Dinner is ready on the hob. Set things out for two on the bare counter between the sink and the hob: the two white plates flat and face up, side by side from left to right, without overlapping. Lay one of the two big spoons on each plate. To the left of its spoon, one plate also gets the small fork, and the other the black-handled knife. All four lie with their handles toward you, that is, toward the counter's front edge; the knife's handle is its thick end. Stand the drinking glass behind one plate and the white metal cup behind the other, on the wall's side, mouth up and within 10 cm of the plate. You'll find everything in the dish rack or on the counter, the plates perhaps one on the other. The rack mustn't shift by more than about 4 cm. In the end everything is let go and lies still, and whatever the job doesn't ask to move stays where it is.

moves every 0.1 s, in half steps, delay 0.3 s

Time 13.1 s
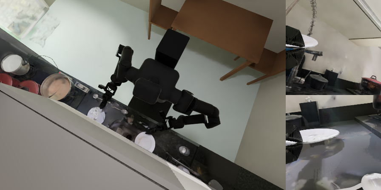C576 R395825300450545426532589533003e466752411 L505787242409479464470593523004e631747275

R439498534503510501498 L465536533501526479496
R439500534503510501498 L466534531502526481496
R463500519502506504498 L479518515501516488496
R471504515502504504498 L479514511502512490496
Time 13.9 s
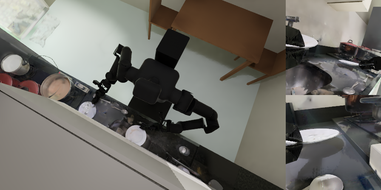C576 R375826312440546434535589530003e463752411 L493801254400507497506596528004e628749268

R494514501 L488510511502508495496
R496516500 L488510511502508495496
R497512499 L488506508502506495496
R499510498 L488508508502506495496
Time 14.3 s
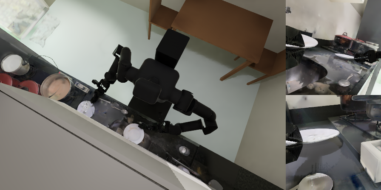C576 R371828313439547436535588530003e461753410 L490804257401513504513595528004e625751267

R499510498 L489506510503506496496
R499510498 L490506507503506496496
R497508499 L492504506
R499504498 L495500503e496510506
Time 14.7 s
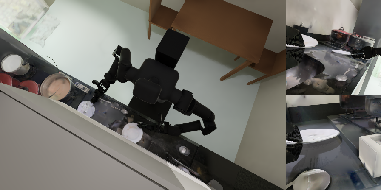C576 R371830314439547436536588530003e461754409 L488807259402517509519594527004e624753266

Re505506497
Re505506497
hold
hold
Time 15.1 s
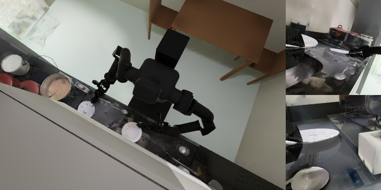C576 R371831314439547436535588530003e460754409 L486807259402518512521594527004e623754266

hold
hold
hold
hold
hold
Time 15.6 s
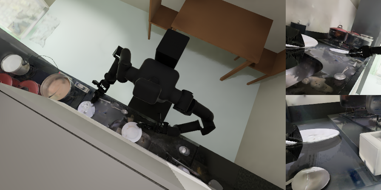C576 R371832314439547436535588531003e461755409 L486807260402518512521594527004e623755266

hold
R500500500500502500516
R500500500500502500516
R502500499500500500513
R503502501500500500505
hold
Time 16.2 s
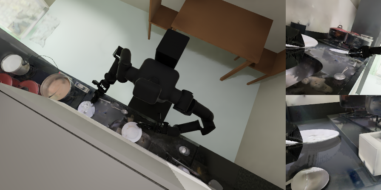C576 R370831314439546436535589531009e461755408 L486807260402518512521594527004e623755266

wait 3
R514490515
R529480530
R534476541
R537476542
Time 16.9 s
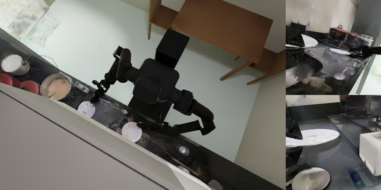C576 R371831314439546436535589530017e462754409 L486807260402518512521594527004e623755266

R542472530498498492500
R548470518493494486500
R547468499488488477500
R546470485487486471500
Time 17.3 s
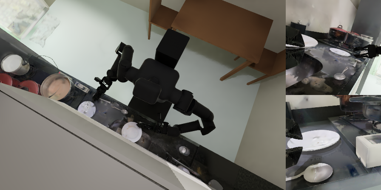C576 R378826320439546435536589530017e467748414 L486807260402518512521594527004e623755266

R544466476485484470500
R544468476485484470500
R543470478485484470500
R545472477485482470500
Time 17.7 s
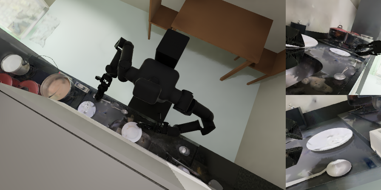C576 R388819318454549426549583524017e467739418 L486807260402518512521594527004e623755266

R550474475484480472500
R552474474484480477500
R555478472482480482500
R559482470480480488500
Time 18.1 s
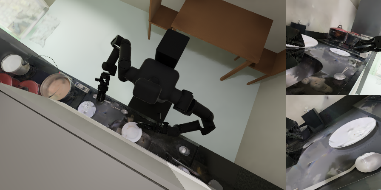C576 R398813312474547415565573521017e461735420 L486807260402518512521594527004e623755266

R561484469479478495500e492530488
R562486468479478502500e496538484
R560490467478480509500
R561492469476480515500
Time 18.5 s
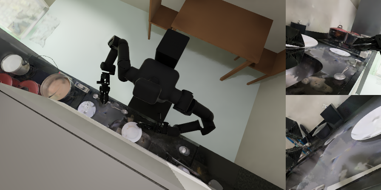C576 R411808306493536407570569521017e456735419 L486807260402518512521594527004e623755266

R559494470476480519500
R556496469476482523500
R554496466477482525500
R556496465480482526500
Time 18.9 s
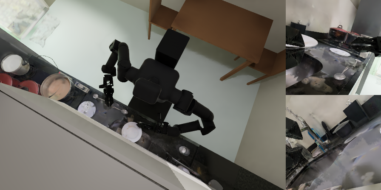C576 R424806301506521402560577520017e457744415 L486807260402518512521594527004e623755266

R554494461482482527500
R558492459485480528500
R558490455489480528500
R557490453494480528500
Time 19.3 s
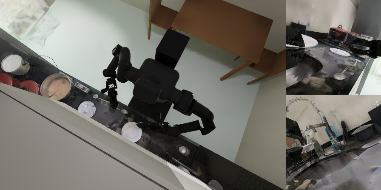C576 R437806295517509402541590516017e459753410 L486807260402518512521594527004e623755266

R553488450499480530500
R553490450504480529500
R531490468502488517500
R526490471505490513500
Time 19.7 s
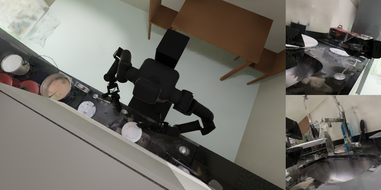C576 R449806286530510405519597516017e461758406 L486807260402518512521594527004e623755266

R528496468509488518500
R532488466506488517500
R517492480504492512500
R514492484503494510500
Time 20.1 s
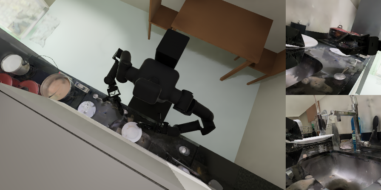C576 R456805280537519409504598522017e460759405 L486807260402518512521594527004e623755266

R513498482505494511500
R515494481505494509500
R510494484504496507500
R511496486504496507500
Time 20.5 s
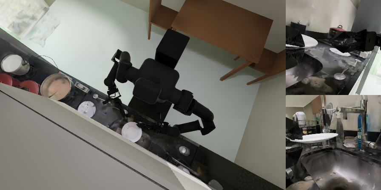C576 R460804275540526412494596526017e458761403 L486807260402518512521594527004e623755266

R512496487504496507500
R510494488503496505500e482500496
R510496488505496504500e481500494
R505498493504496503500
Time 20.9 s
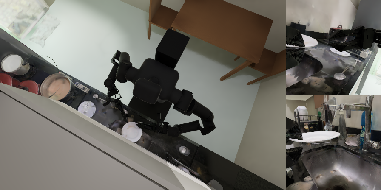C576 R462804272541531414488595529017e457762402 L486807260402518512521594527004e623755266

R503496496
hold
hold
hold
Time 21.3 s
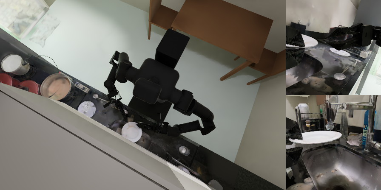C576 R464803271542534416485594531017e455762401 L486807260402518512521594527004e623755266

R503510480502500504528
R504518464502500504528
R503510467498500501521
R504508473500500500508
R507508474
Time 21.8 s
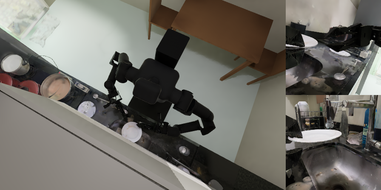C576 R464805269542536416483593532030e454763400 L486807260402518512521594527004e623755266

R508506476
R505504484
R504504487
R504506487
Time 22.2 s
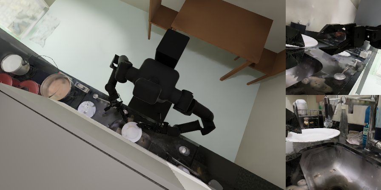C576 R465807263542536417483593532044e454767395 L486807260402518512521594527004e623755266

R504506487
R504504487
R503504485
R503504487
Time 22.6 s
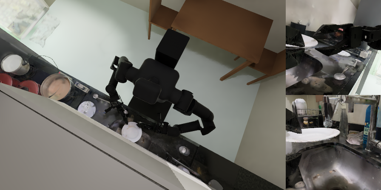C576 R467808261542536417483593532044e454769393 L486807260402518512521594527004e623755266

R501502493
hold
hold
hold
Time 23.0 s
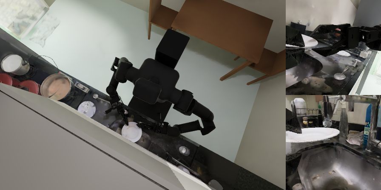C576 R468809259542536417483593531044e454770391 L486807260402518512521594527004e623755266

R500500500501500502460
R500500500501500502460
R500498500498500501465
R500500500500500500484
hold
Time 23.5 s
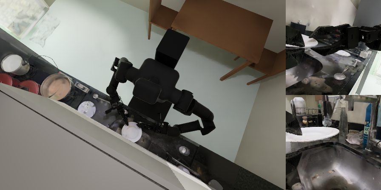C576 R467809259542536417483593532026e454770391 L486807260402518512521594527004e623755266

hold
hold
hold
hold
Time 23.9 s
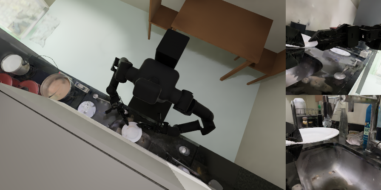C576 R468809258542536416483593532004e455770391 L486808260402519512521594527004e623755266

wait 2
L500498500500500500540
L500498500500500500540
L500502500500502500540
R502492499 L502506499499502498540
R504490498 L502508499499500498540
R502494499 L503506501501500497540
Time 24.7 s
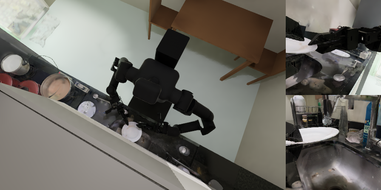C576 R467810259541538417482593533003e454770391 L486806260402517512520594528036e623755266

R501494497 L501504502501500497528
L501502502500500500515
L501502502500500500506
hold
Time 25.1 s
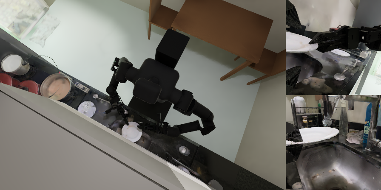C576 R467809259541537417482593532003e454770391 L486807259402518512521594527084e622755266

hold
hold
hold
R481500503 L528494497
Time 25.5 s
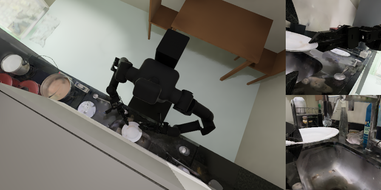C576 R468809259542537417483593532003e454770391 L486807260402518512521594527095e623754266

R464500505 L555490494
R453504508502500499498 L568486483498496501500
R454502510503500496498 L565484478499494503500
R453502513503500492498 L552486462501482506500
R455500514504500487498 L541484448501474511500
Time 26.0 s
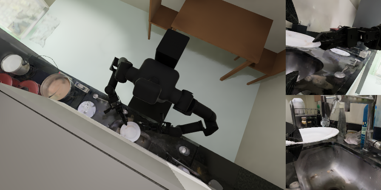C576 R463809259542536416484593532003e452769391 L493806258402518511520594528095e626749265

R457502517507502483498 L529486447502470513500
R458504519510502479498 L524486441501466515500
R461506520512504480498 L520484443502464517500
R458506519513506482498 L519484441501464515500
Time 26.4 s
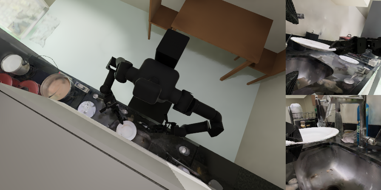C576 R455808261544534417492594534003e445767391 L503802249401511497510595530095e631740264

R456508516515508486498 L521482440501466515500
R453514513520512490498 L521480440502466517500
R455510509519514493498 L523480439504464516500e502526539
R460508509519514493498 L525478440505464515500e502526539
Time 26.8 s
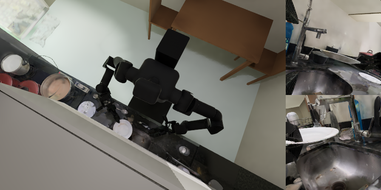C576 R447807264546533418507591541003e439765391 L508799236404500471491595531095e632741268

R461508507518514495498 L531472442508466516500
R460508505520514499498 L532470443510468515500
R460508505520516499498 L534468447512470514500
R462506504518516500498 L534464449513472516500
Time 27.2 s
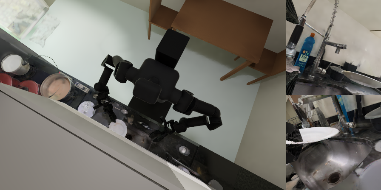C576 R437809266540542418518584551003e437762393 L513795224415492448473592529095e632745274

R462510506516516501498 L538462451514474515500
R463508507515518503498 L539462453516474514500
R463512512513520504498 L539460458518476513500
R466512513512520505498 L540456459520478512500
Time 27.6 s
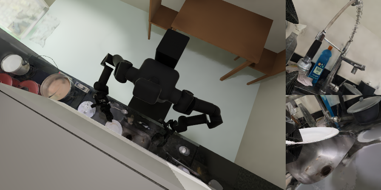C576 R428811266530553420525576560003e438761395 L521789213429490430457585531095e633744276

R467518519509520509498 L542454463522480511500e519462506
R471516522505520511498 L543454465522480513500e520462517
R476520528504520512498 L546456467524480512500
R479520529502520513498 L546454467524482512500
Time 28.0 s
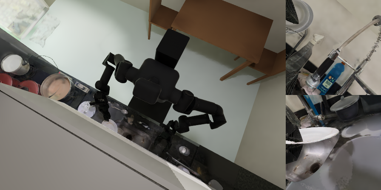C576 R420813268516561422531571563003e442761397 L529782203444495417444575534095e636739277

R482522531498520514498 L549456468524484512500
R486522534497518515498 L553456466524482512500
R491524536497518515498e553486525 L554456466526482511500
R493524535495516516498 L553454464527484513500
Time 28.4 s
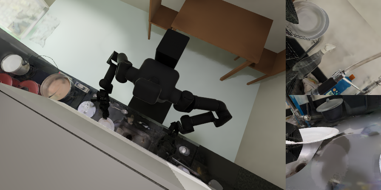C576 R414817273499563422533574559003e451761400 L538775197455508411433562540095e640733283

R499526537495514516498 L557454462526484511500
R497528538494514514498 L558454459525484510500
R496530536496514513498 L558456459525486510500
R496532536496516513498 L561460457525486510500
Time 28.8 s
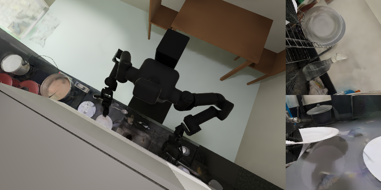C576 R411820279481557420530581551003e462760404 L549770191464526410423546544095e641732295

R498532530496514513498e521488510 L567468455527488509500
R499536530497512511498e506488508 L567476455529490508500
R503536523500506509498 L564484458527490504500
R504532516500504504498 L553492464522494504500
